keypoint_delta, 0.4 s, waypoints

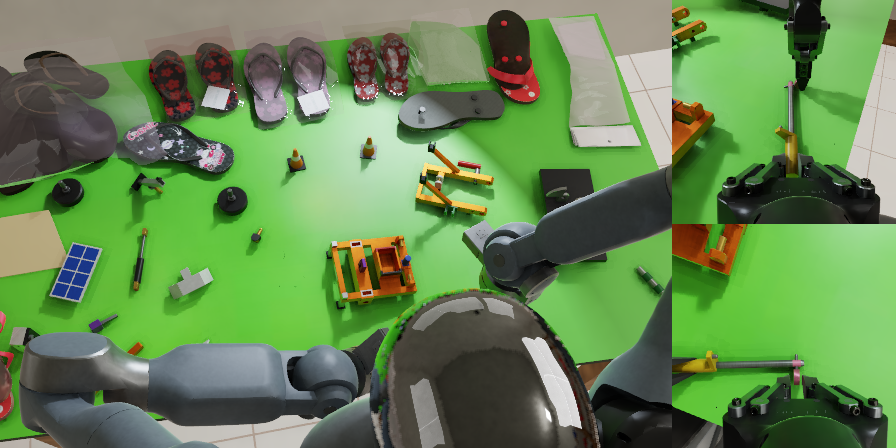R 264 1192 384, 1 100 -4, 86 1 51, 13. L 155 1194 335, 58 73 36, 53 0 -85, 14. Camera 1206, 0 90 44, 100 0 0

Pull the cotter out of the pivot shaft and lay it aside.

R504498495512501508489501494 L500500500493500512507500488
